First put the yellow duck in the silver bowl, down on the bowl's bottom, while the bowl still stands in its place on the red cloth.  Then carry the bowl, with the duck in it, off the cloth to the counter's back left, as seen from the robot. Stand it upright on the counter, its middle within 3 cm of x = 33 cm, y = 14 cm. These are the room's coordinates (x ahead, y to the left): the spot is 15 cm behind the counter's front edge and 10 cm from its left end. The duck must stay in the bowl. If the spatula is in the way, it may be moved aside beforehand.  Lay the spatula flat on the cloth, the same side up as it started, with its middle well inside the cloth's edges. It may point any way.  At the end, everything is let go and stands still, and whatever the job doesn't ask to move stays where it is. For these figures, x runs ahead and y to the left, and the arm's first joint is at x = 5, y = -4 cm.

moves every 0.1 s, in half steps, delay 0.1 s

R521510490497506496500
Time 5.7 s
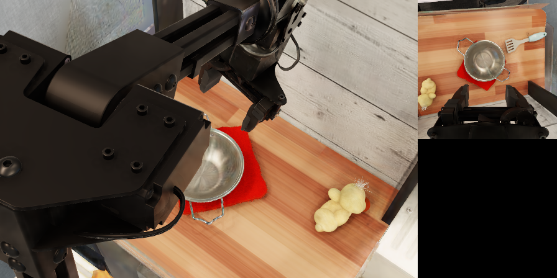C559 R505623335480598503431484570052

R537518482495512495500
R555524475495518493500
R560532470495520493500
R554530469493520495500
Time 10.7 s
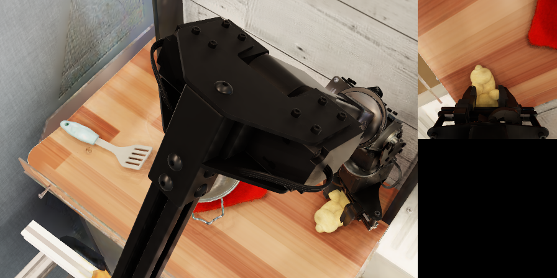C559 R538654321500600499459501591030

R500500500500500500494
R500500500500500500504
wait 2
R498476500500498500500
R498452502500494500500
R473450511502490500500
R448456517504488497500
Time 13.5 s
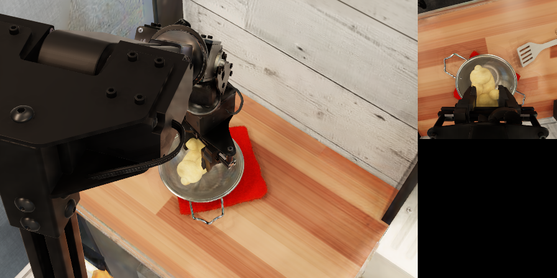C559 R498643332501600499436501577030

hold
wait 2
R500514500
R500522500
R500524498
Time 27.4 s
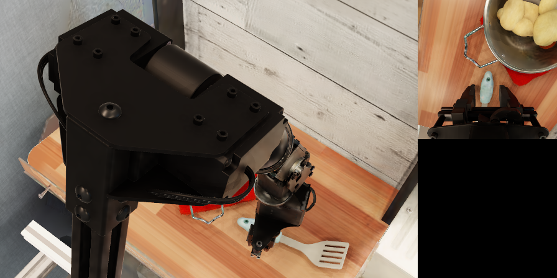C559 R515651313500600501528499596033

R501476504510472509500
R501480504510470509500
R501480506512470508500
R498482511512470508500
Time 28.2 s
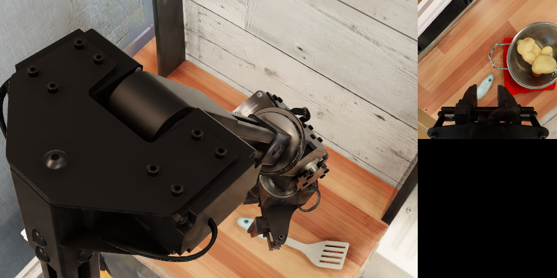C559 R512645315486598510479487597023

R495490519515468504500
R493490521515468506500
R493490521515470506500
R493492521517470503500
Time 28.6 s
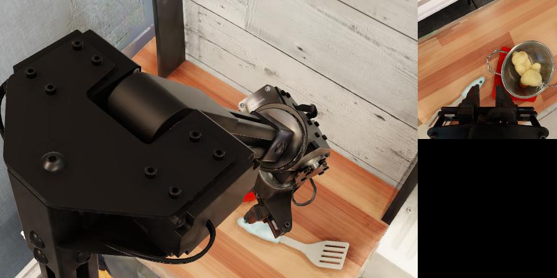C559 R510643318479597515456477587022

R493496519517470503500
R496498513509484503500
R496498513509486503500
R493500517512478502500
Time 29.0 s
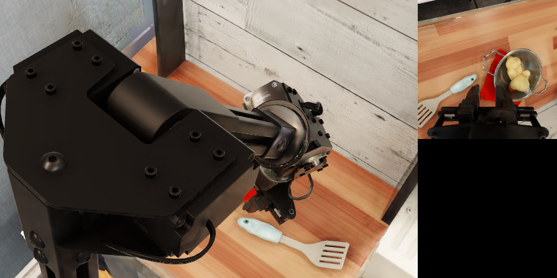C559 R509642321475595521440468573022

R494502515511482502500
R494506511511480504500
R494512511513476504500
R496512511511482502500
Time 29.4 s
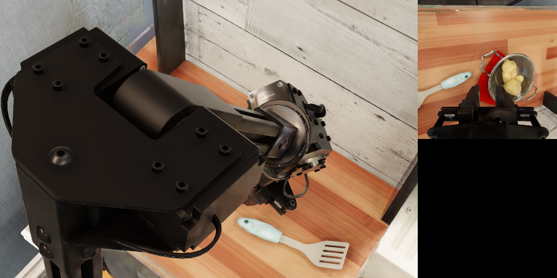C559 R508643322471593524430463561022

R499506506505494503500
R501502504
R501502504
R501502504
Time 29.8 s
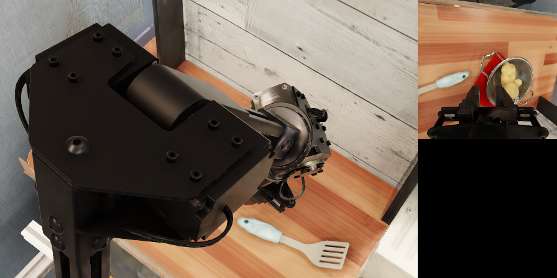C559 R507644323470592524428461557022

R501502504
R501502504
R503502504
hold
hold
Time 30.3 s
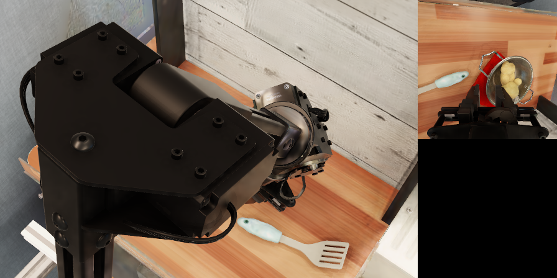C559 R507644323469592525429461558022

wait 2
R496510503
R492520503
R490522504
R492516501
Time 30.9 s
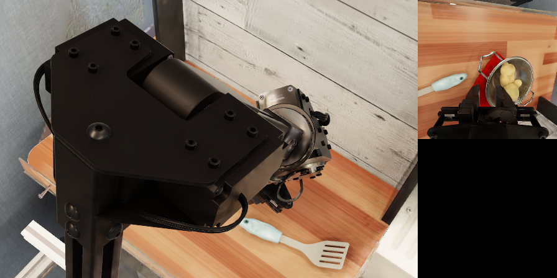C559 R507646324467591525430459558022

R492514501
R490514502
R490516502
R490516502
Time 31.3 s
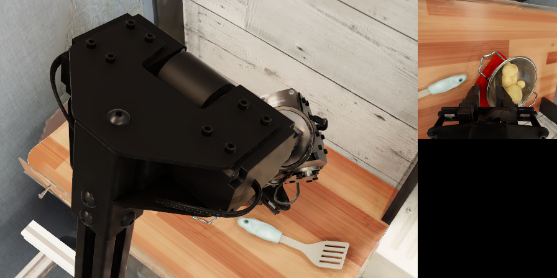C559 R506648324468591526430459558022

R488516502
R490512502498498498493
R492506499498498498493
R493504497498498498488
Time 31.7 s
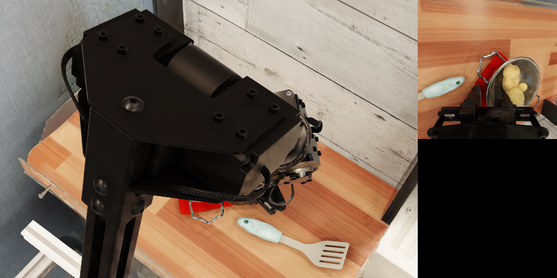C559 R506650325468591526430459558016

R495502497498498498490
R495502497500498498493
R493504497500498500495
R496502499498500500495
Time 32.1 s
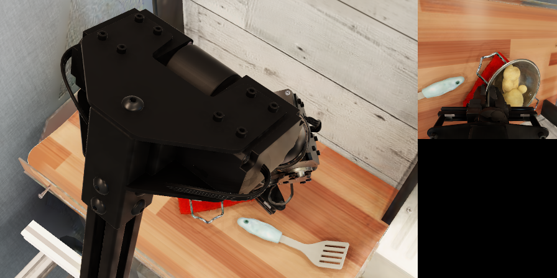C559 R506650325468591526429459558006

R496502499498500500495
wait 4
R491478510500494500495
R485456521500490500495
R475466543502484498495
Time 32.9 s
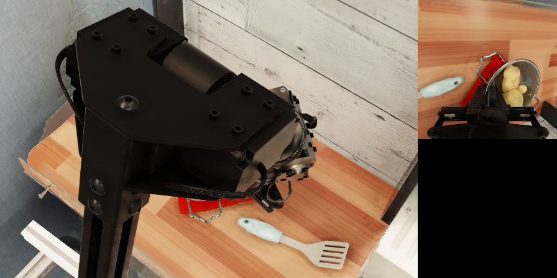C559 R503649325467592522427461556006

R470478564504482497495
R468486572504480497495
R477494546502486500495
R477498544502488500495
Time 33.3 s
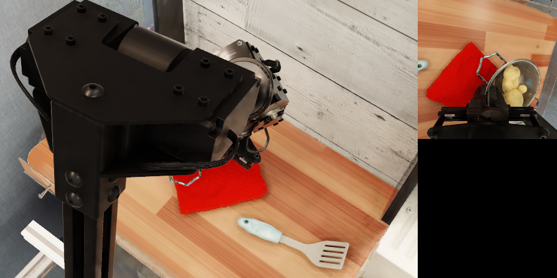C559 R497646337467592520421461547006

R476498551502488502495
R474498551502486502495
R479498542500488500495
R487498533500492500495
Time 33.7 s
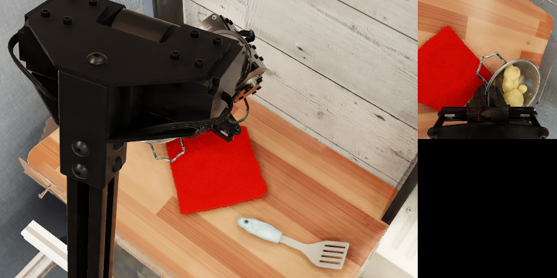C559 R492647345465592517417461541006

R492504524
R499510516502498502495
R502510514
R502508514502498500495
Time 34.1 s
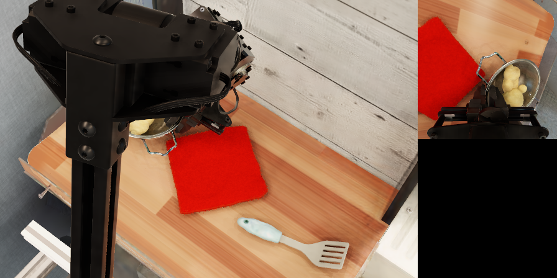C559 R490650346464592514417461540006

R501506516
R501506516
R501506516
R502504514
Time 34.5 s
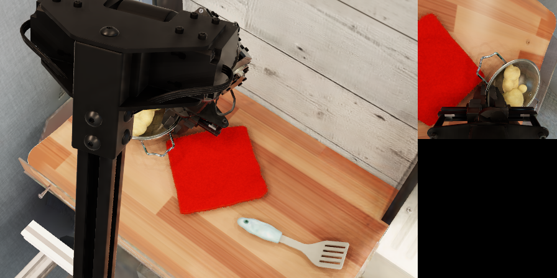C559 R489651348463592514417460539006

R504502510
R503500508
R505500507
R505500507
R503502506
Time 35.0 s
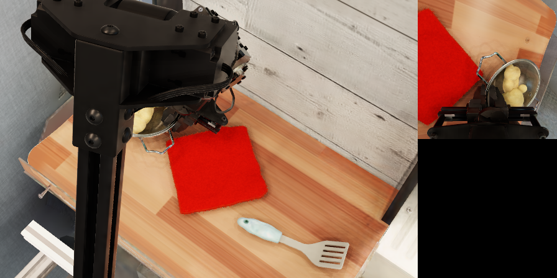C559 R489651348463592515417460538006

R503500504
R503500504
hold
hold
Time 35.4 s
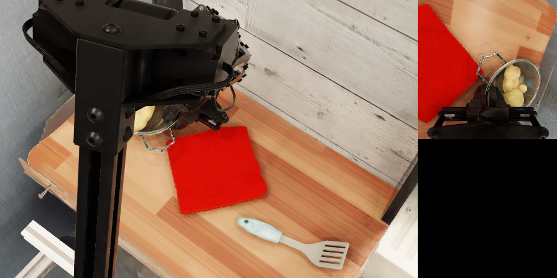C559 R489651349463592515417460538006

hold
R502496500500498500516
R504492497500498500516
R504494497500500500511
R504492501
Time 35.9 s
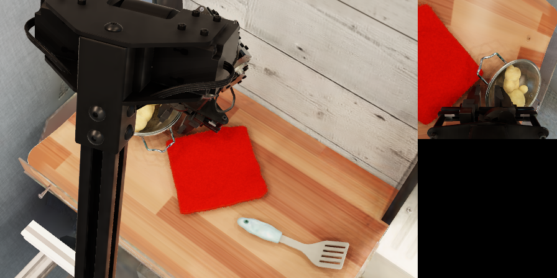C559 R489652349463592515417460538020

R502492502
R502492502
R502492502
R502494502
R502496502
hold
R510480496498506500500
R515462493496510499500
R521458490491522497500
R524464486487532496500
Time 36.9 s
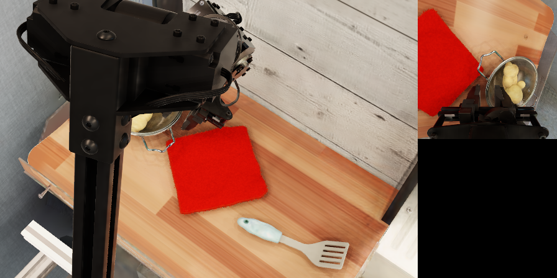C559 R492647348466593515419463545020

R524480476485534496514
R523490468485532496514
R524500460483534497507
R524504460485536496500
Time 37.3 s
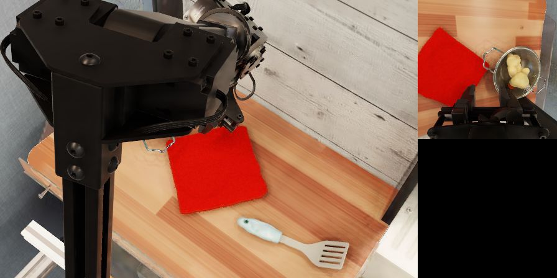C559 R497644342472595512434472569033

R524504460485534494500
R524504460485534494500
R524502461489536494500
R524504461489536494500
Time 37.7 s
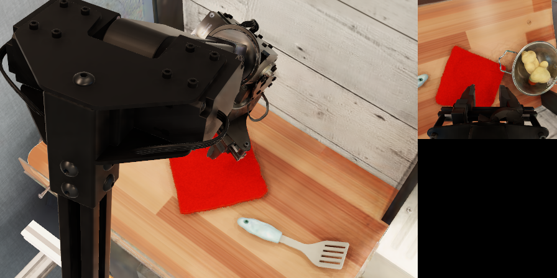C559 R501644336477597509450481584033

R522504462489536494500
R522504462489536494500
R522504460489536494500
R524504461491536493500
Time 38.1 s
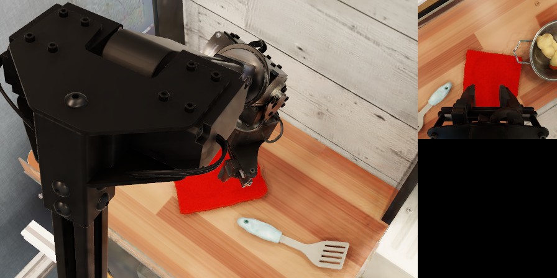C559 R505645329484599506472490596033

R524502461493536493500
R524502460493536493500
R522504460493536493500
R522504462493536493500
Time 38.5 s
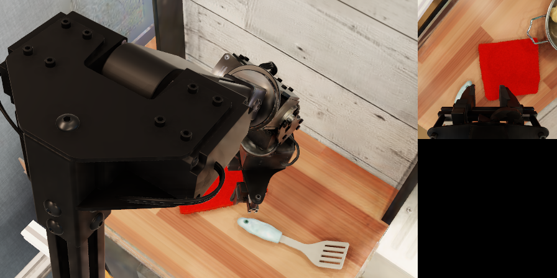C559 R510646322490599503497496600033

R512502476495522495500
R510504478497520496500
R512506474495522495500
R512504474495522495500
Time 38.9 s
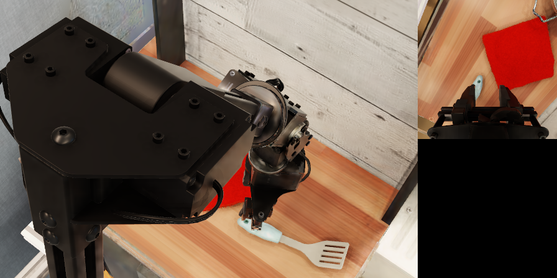C559 R513646317495600501514500599033

R507502483498516498500
R504506487498512498500
R504510487497514496500
R504514485497516496500
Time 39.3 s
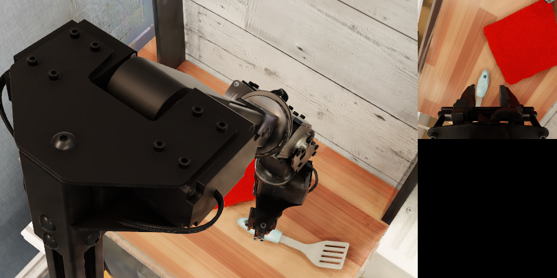C559 R514647315498600501524500597033

R504514485498516498500
R501514484496514499500
R500512486496510499500
R496508490
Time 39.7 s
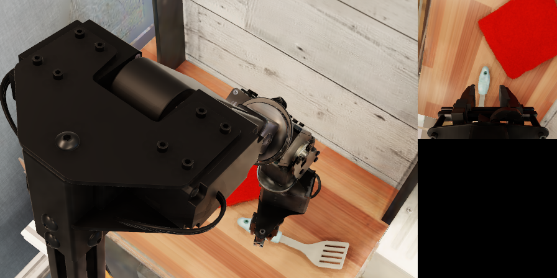C559 R516648314501600501532499595034

R497506492
R497506492
R497506492
R497506492
R497506494
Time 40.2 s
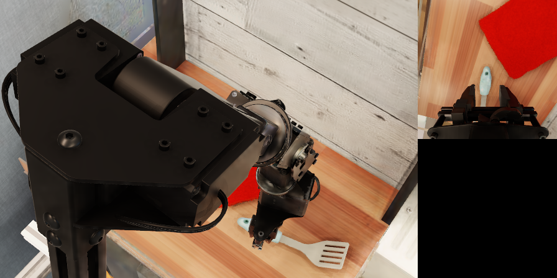C559 R515648313501600500533500594034

hold
hold
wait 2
R502510500500504500500
R502516500500508502500
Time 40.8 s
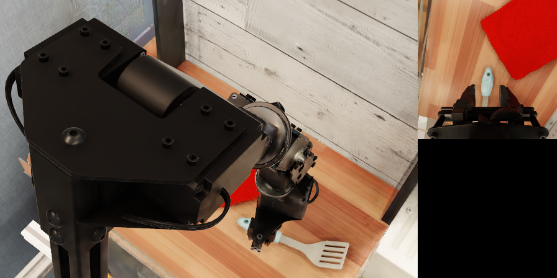C559 R515649313501600500534499594034

R500518498500510502500
R500512498500508500500
R500510498
R500514500
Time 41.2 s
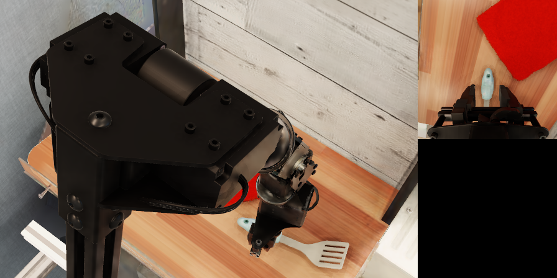C559 R516652313501600500538500593034

R498516498
R498514498
R498508498500502502494
R500502500500502502494
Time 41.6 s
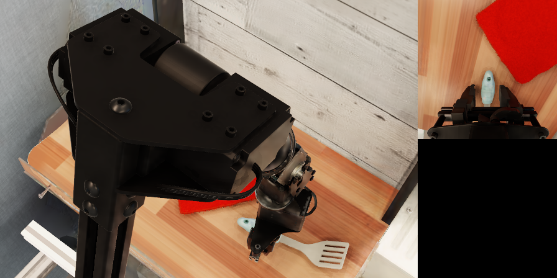C559 R516655312501600500538500593032

R500502500500502500488
R500502502500502500488
R500502502500500500488
R498500502500500500490
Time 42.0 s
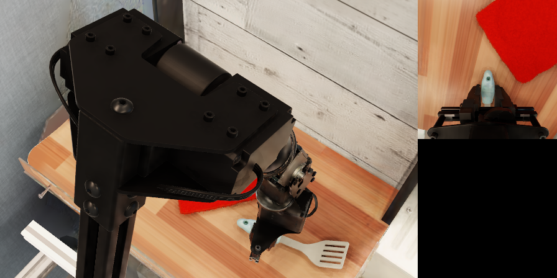C559 R516655312501600500538500592018

R498502502500502502492
R498502502500502502494
R498502502500500500494
R500502500500500500504
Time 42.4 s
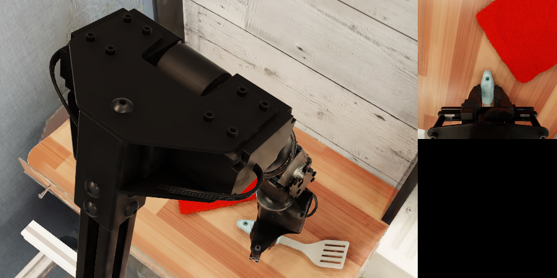C559 R516655312501600500538500592017

R500502500
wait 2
R500482500500492502500
R498462502502484502500
R496456511506472501500
R491458518508464501500
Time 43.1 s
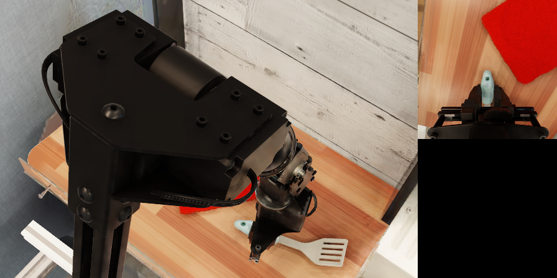C559 R515652312499600500530500595017

R481472521508462501500
R474480529508460499500
R471486531506458499500
R471486531506456501500
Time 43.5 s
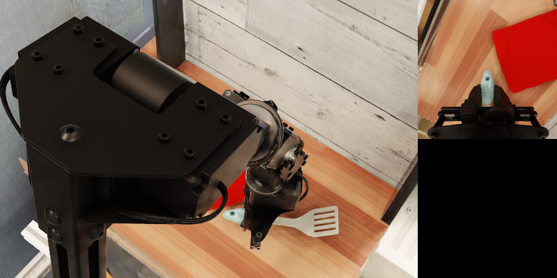C559 R511649316497600502504498600017

R471486531508458501500
R473486533510460500500
R471486533510458500500
R473486535510458498500
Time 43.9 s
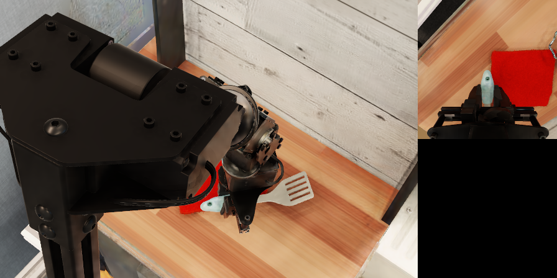C559 R505649320494600505476494597017

R471488533510458498500
R471492533510458498500
R473498531510460498500
R476502528508466499500
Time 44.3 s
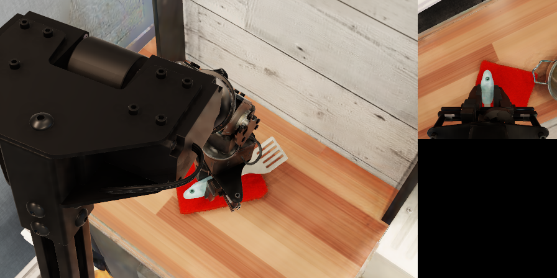C559 R499648326493599507449490586017

R483504519506474501500
R490506516506484499500
R496506513504490499500
R496508511504490499500
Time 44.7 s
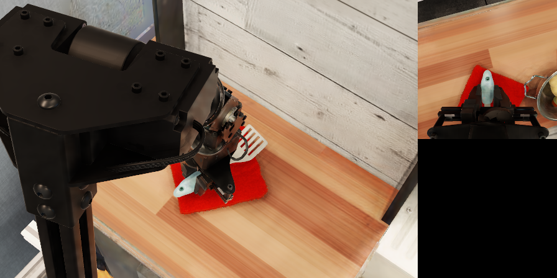C559 R497650327491599507440489579017

R498508511504492499500
R497508509504492499500
R497508509504492499500
R497502509504494497500
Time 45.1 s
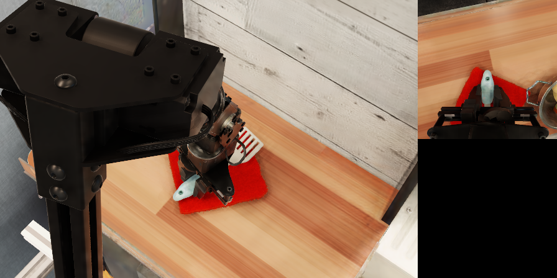C559 R497653328490599508437487577017

R499496508
R499496506
R497496507
R499496506
R499496506
R499498504
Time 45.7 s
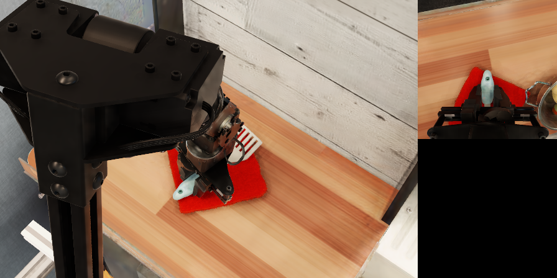C559 R496653328491599509436487576017

hold
hold
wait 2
R500494500500500500515
R502492500500500500515
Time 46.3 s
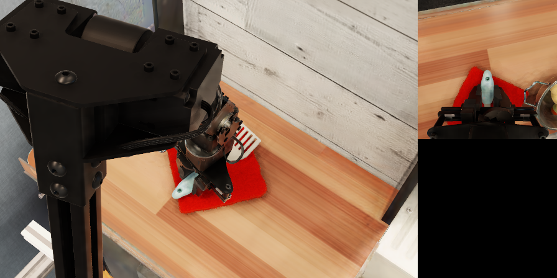C559 R496653329491599509436487576021

R500494500500500500509
R502496498
R502496498
hold
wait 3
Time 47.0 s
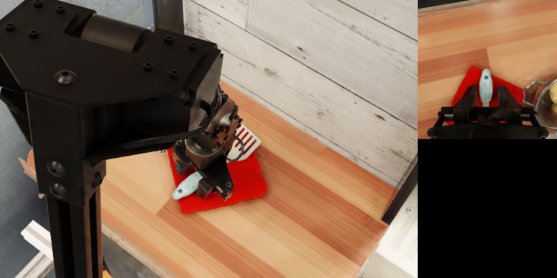C559 R496653329491599509435487575030

R502462500
R502428498
R503412504504502499522
R503410506504502499522
